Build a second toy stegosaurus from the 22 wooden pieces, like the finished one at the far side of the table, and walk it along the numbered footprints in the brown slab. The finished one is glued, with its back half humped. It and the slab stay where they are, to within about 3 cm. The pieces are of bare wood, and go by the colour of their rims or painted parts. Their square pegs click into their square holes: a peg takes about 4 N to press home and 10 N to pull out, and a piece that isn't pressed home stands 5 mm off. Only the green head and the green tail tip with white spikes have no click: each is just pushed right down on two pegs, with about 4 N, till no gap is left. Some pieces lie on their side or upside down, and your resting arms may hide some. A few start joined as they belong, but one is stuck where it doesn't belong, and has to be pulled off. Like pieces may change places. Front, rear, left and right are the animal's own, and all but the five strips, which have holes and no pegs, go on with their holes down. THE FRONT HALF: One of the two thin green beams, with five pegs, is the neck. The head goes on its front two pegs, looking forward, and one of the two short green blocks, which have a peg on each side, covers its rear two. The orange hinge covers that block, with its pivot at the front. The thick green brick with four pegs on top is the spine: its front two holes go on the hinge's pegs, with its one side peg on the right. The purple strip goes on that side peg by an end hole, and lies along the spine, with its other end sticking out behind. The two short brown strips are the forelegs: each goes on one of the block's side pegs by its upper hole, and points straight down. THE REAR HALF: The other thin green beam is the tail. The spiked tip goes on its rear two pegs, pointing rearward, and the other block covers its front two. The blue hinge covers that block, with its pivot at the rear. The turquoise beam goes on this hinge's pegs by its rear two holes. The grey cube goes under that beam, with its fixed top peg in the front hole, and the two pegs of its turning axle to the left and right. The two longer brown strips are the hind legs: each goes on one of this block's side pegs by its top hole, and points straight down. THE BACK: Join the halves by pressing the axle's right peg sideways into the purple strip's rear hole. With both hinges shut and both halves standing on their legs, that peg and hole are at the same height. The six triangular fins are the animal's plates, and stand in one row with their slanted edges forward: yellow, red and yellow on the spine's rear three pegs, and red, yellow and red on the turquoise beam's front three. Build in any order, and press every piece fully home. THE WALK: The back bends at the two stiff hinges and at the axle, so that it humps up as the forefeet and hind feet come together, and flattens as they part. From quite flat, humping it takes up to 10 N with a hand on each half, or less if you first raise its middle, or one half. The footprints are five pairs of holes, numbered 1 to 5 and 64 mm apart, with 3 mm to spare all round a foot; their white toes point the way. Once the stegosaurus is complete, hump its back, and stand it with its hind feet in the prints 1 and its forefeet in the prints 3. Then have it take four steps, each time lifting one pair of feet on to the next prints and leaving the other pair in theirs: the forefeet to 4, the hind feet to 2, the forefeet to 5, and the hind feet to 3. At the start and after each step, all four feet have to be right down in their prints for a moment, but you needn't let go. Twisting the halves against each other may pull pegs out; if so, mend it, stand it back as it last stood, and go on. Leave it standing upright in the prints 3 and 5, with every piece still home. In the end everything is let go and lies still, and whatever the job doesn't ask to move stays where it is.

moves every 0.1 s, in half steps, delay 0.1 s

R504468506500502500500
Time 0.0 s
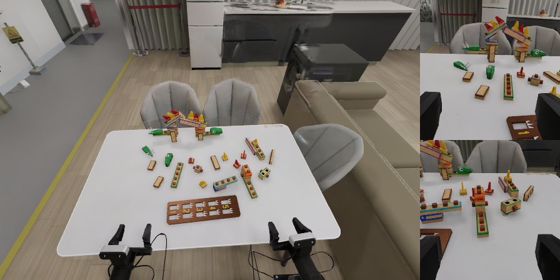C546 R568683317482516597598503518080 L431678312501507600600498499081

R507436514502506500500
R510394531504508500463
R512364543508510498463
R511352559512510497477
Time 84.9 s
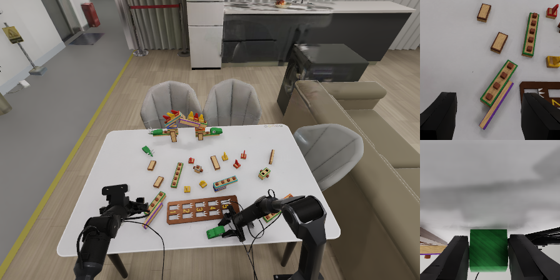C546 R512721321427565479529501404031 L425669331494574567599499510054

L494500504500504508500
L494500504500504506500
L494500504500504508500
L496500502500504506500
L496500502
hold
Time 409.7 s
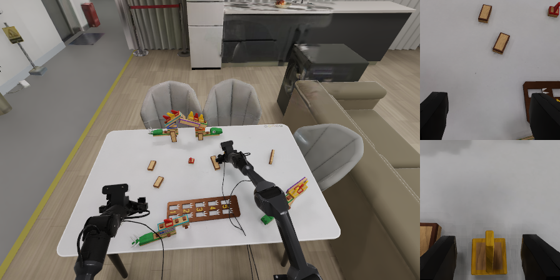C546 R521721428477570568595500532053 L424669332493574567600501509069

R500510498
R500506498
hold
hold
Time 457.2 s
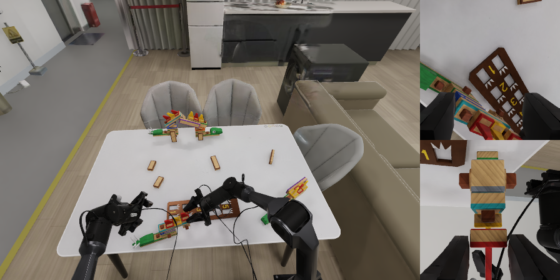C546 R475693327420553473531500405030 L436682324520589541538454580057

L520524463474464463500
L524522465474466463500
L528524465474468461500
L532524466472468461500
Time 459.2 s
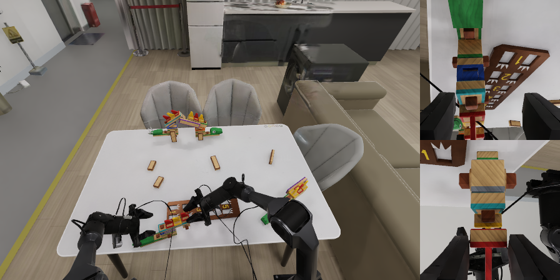C546 R475693327420553473531500405030 L441698319555578529464491593057

L537500480491504476500
L537494480493504478500
L537490480493502478500
L537490480493502478500
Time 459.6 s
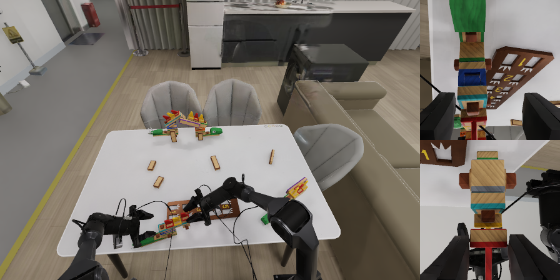C546 R475693327420553473531500405030 L441699319557578528465492593057

L537490480493502478500
L533490482493504482500
L525492485495504486500
L517494489497504490500
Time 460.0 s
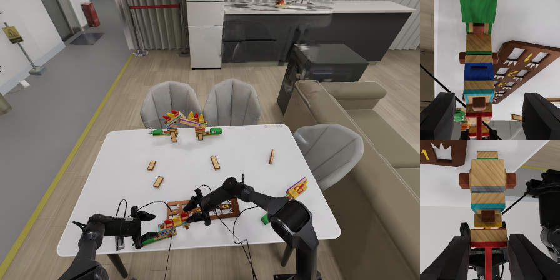C546 R475693327420553473531500405030 L444698318561574527464496593057

L510496493498502494500
L504498496
hold
hold
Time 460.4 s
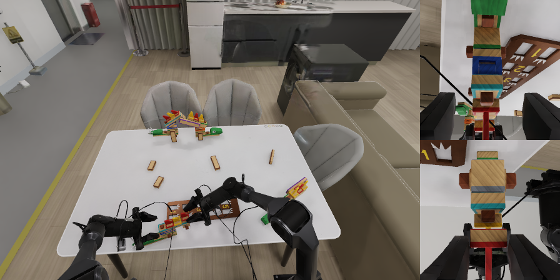C546 R475693327420553473531500405030 L446698317564573526465498593057

hold
L510508503498502498500
L518516503
L524524507498502498500
L523528511500502498500
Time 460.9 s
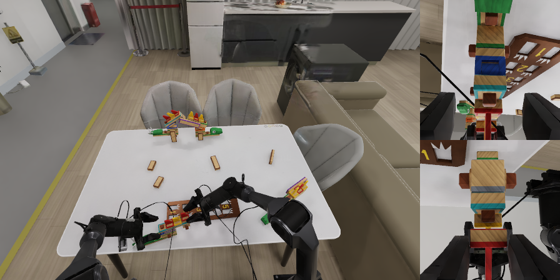C546 R475693327420553473531500405030 L448699317566571524465500594057

L515522511
L514518509
L512516509
L512518509500502502500
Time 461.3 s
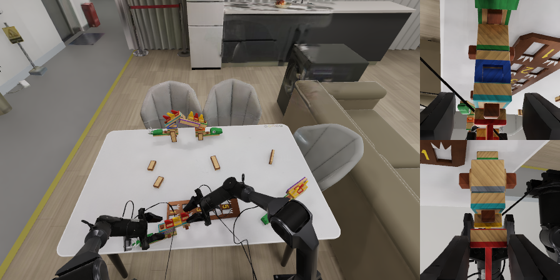C546 R475693327420553473531500405030 L451702318567570524466501594057

L510516506
L510516506
L510516506500500500500
L510514504
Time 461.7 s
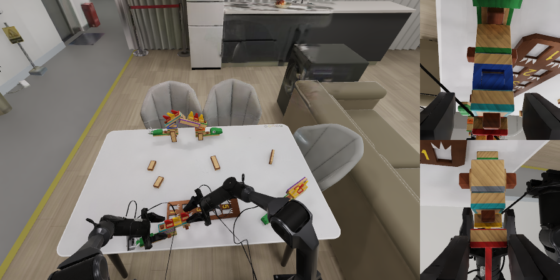C546 R475693327420553473531500405031 L453704319568570523466502594057

L506510504
L502506502
L500504502
hold
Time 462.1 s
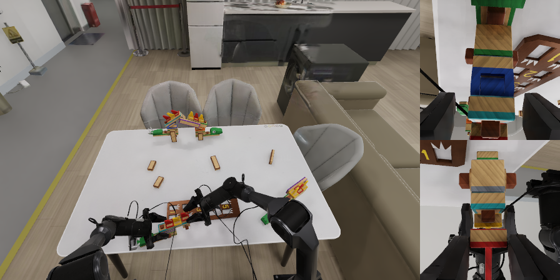C546 R475693327420553473531500405031 L454705319568569523466502594057

hold
L500502500500502502460
L500500500500500500460
L500500500500500500460
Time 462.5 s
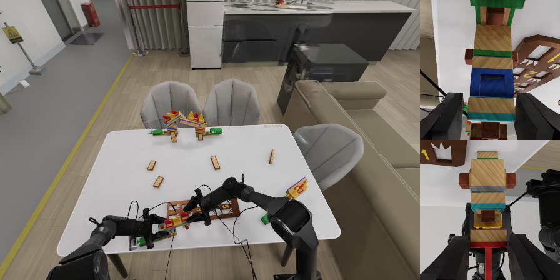C546 R475693327420553473531500405031 L454705319568570523466502594032

L500500498500500500470
L500500500500500500470
L500500500500500500470
R498502500
R498504500502498500490
R494504500
R492504500
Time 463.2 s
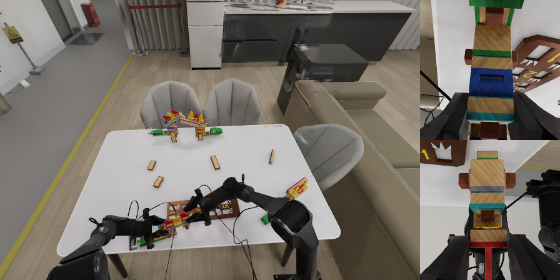C546 R475693327420553473532500405031 L454705319568570523466502594032

R492502500
R494502502
R496504504
R496504506
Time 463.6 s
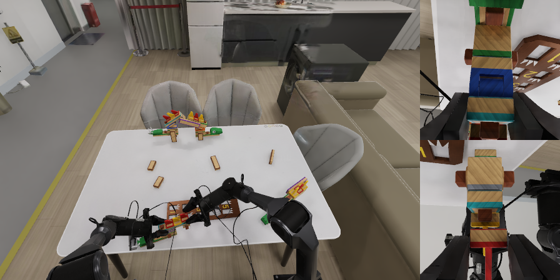C546 R474693326420553473532501405031 L454705319568570523466502594032

R496504506
R498504504
R498506502
R500504502
R500502500
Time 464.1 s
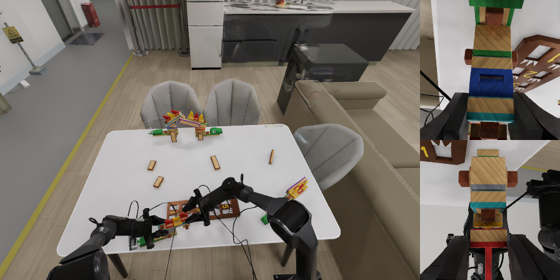C546 R474694327420553473532501405031 L454705319568570523466502594032

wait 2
R502504500
R502506500
R502506500
R502506500
R502506500
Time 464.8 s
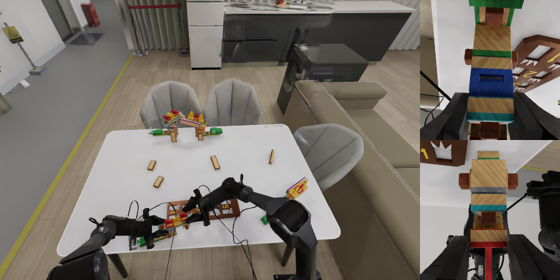C546 R474694327420553473532501405031 L454705319568570523466502594032

R502506500
R502508500
R504508500
R504514500
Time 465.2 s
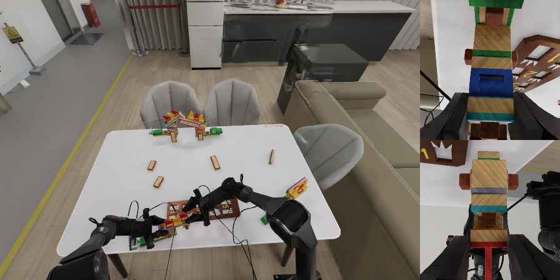C546 R474694327420553473533501405031 L454705319568570523466502594032

R504520502498502498490
R506524502
R506524500
R506522500
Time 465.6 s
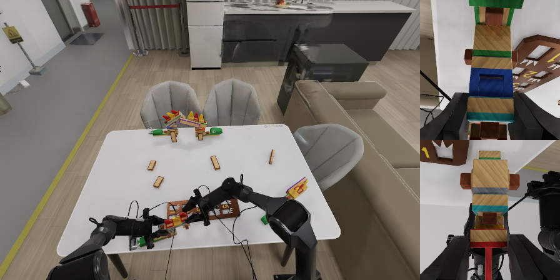C546 R474694327419553473533502405031 L454705319568570523466502594032

R506522500
R506522500
R506522500
R506522500
R504520500
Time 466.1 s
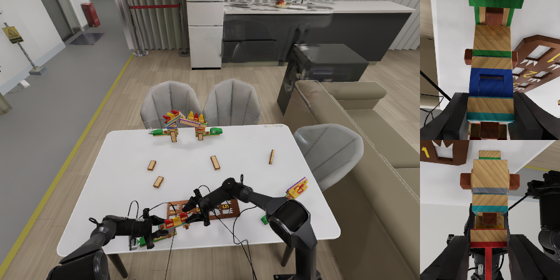C546 R474694327419552473532502405031 L454705319568570523466502594032

R504520500
R504518500
R504516500
R504516500
R504516500
R504516500
R504516500
R504516500
R504516500
R504516500
R504516500
R500498500500500498490
R498480502500500502490
R498478500
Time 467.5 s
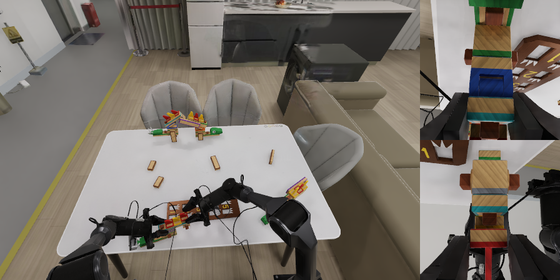C546 R474694327419552473531501405031 L454705319568570523466502594031

R500476500
R500478500
R498478500
R498482500
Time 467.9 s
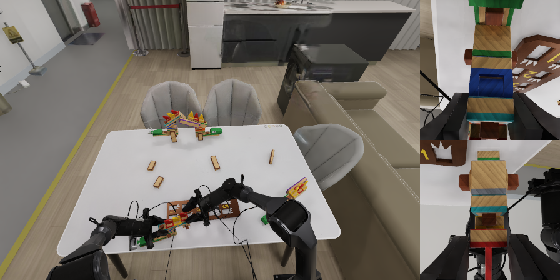C546 R474694327419552473531499405031 L454705319568570523466502594031

R498488498504496500490
R498490498
R500494498502496498490
R498488496
R498488496
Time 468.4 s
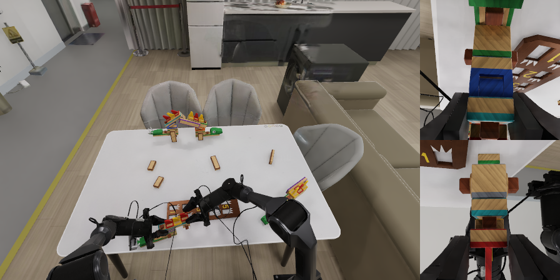C546 R474695327419553473531499405031 L454705319568570523466502594031

R498488498
R498488496
R498488496
R498488498
R498488496
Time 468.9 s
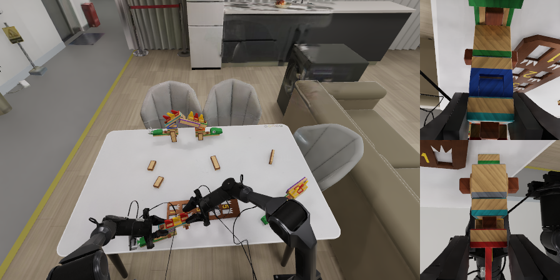C546 R474695327420553473531500405031 L454705319568570523466502594031

R498490498
R498490498
R498490498
R498492498
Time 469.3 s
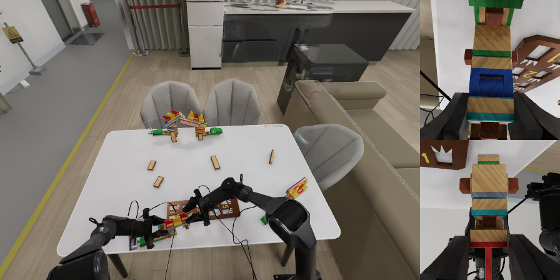C546 R474695327420554473532500405031 L454705319568570523466502594031

R498492498
R500492498
R500494500
R500494500
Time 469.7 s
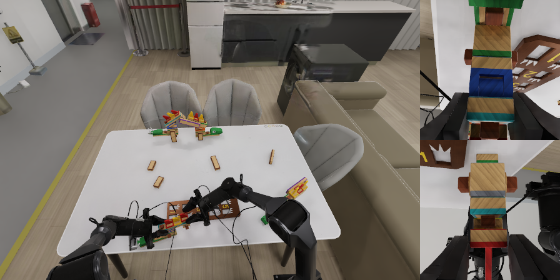C546 R474695327420554472533499405031 L454705319568570523466502594031

R500496500
R500496500
R500496502
R500496500
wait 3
R502496500502500502490
R502498500
R502502500
R502506500
